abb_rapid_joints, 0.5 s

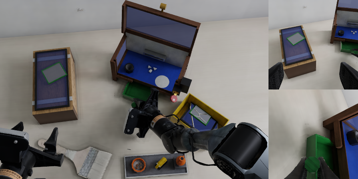R joints 40 121 -51 20 -34 -62, 402 -24 42, 76 38 -52, 64 -35 68, 15. L joints -15 45 -35 -1 25 2, 257 226 282, 85 -24 -47, -29 -96 -3, 77. Camera 4 33 950, 44 -6 -89, -13 -99 0
T_ROB_R: MoveAbsJ [40.1,121.4,-50.5,19.7,-33.9,-62.3], vmax, fine, tool0;
T_ROB_R: g_MoveTo 14.6;
T_ROB_L: MoveAbsJ [-14.9,44.8,-35.1,-0.6,25.0,1.6], vmax, fine, tool0;
T_ROB_L: g_MoveTo 77.3;

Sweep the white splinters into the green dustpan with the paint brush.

T_ROB_R: MoveAbsJ [40.1,121.9,-50.5,19.7,-34.1,-62.2], vmax, fine, tool0;
T_ROB_R: g_MoveTo 30.7;
